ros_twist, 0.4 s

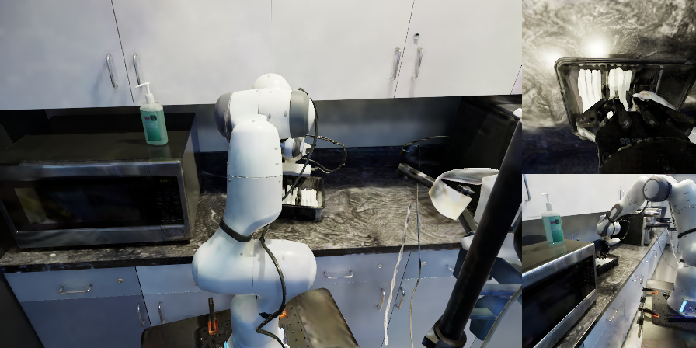R 561 -287 95, 6 -3 -100, 38 93 0, 23. Camera -465 112 818, 83 -23 -50, -26 -96 0

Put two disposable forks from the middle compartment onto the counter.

twist: {linear: {x: -0.003, y: -0.002, z: -0.053}, angular: {x: 0.00, y: 0.00, z: 0.00}}
gripper: {position: 0.024}
